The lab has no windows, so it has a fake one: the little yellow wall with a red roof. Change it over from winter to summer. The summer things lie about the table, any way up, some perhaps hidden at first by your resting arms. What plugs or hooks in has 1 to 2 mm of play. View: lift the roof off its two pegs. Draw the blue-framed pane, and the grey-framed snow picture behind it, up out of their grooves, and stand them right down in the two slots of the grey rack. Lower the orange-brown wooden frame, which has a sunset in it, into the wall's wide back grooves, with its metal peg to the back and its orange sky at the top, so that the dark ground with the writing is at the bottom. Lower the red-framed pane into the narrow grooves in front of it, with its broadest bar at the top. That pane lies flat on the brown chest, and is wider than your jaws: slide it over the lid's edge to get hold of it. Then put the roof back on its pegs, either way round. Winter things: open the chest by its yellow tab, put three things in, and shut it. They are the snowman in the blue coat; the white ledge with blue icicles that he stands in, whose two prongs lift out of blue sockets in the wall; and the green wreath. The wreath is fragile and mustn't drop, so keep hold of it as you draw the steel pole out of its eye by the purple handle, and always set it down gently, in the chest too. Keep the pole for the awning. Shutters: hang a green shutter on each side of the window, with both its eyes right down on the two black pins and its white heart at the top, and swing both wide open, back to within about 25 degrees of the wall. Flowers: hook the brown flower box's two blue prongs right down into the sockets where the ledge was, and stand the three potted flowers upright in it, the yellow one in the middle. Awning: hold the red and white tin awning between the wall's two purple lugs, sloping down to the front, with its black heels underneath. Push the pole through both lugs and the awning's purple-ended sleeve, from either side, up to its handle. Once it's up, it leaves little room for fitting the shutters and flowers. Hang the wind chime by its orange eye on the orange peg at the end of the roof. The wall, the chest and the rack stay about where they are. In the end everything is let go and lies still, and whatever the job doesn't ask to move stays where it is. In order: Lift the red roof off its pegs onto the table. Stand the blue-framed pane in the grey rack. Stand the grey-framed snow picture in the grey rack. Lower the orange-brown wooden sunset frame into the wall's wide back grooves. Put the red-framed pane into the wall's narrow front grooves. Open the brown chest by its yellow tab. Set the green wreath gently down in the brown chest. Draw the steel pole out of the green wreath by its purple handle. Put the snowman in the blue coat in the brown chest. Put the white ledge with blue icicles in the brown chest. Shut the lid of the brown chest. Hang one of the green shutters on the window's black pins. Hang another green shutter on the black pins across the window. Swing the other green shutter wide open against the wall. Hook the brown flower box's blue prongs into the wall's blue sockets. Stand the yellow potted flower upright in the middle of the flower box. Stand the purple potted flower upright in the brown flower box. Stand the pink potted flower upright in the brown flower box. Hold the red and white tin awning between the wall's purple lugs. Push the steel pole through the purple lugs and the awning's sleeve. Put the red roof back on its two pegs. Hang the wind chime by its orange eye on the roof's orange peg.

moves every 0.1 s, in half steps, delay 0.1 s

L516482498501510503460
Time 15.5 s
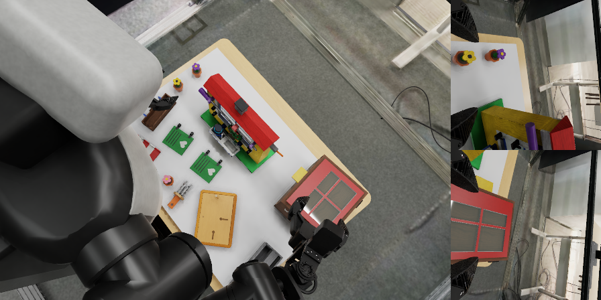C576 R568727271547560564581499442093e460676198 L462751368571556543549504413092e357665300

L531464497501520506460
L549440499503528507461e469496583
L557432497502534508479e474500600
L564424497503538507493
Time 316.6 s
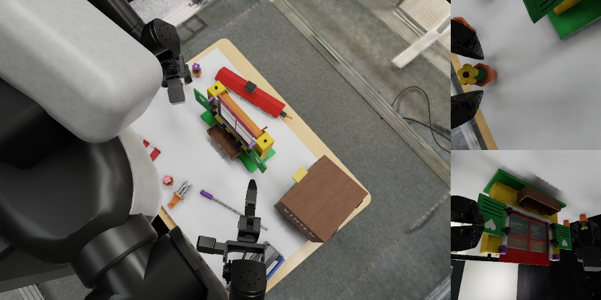C576 R521742290511534593504406534000e520648181 L459779380498600509402500479045e413646389

hold
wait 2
L501500498498500499494
L501500498500500500494
L499500502501500498489
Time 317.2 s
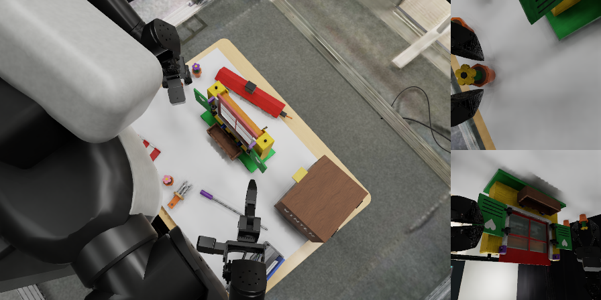C576 R521742290511534593504406534000e520648181 L460779379498600509402500479040e413646389

L500500500500500500489
L497500501500500500489
L498500503500500500489
L499500502500500500494
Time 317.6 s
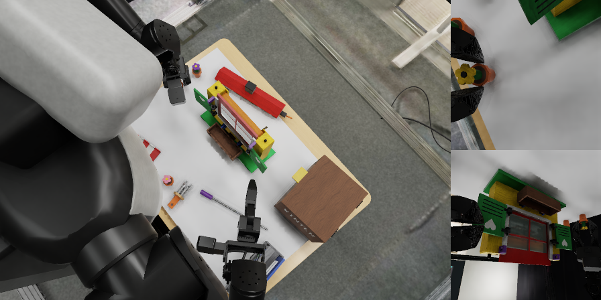C576 R521742290511534593504406534000e520648181 L460779379498600508402500479035e413646389

L498500503500500500494
L498500503500500500494
L498500503500500500504
hold
hold
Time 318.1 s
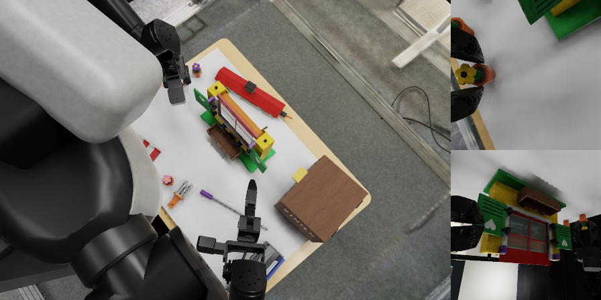C576 R521742290511534593504406534000e520648181 L460779379498600508402500479035e413646389

hold
hold
L499474502
L500448500
L505434489500506500500
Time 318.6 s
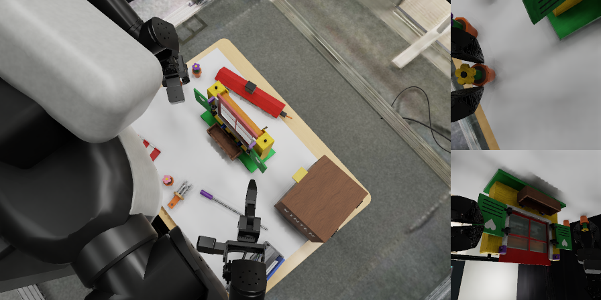C576 R521742290511534593504406534000e520648181 L459774379498600509402499479035e411643390

L503432478500510500500
L496430452499520497500
L491428434499530497500
L487428419500534500500
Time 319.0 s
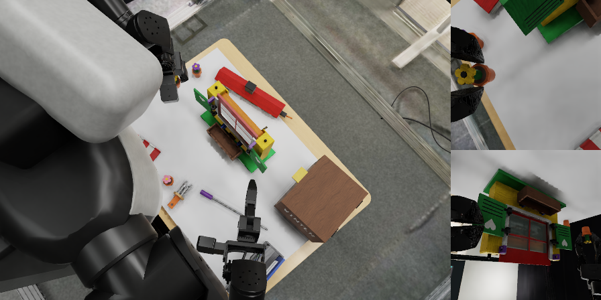C576 R521742290511534593504406534000e520648181 L458760371500600509400500493035e409636393

L490428421500534500500
L505446424498532499500e512490503
L519464431500530500500e530502498
L537490438500524500500
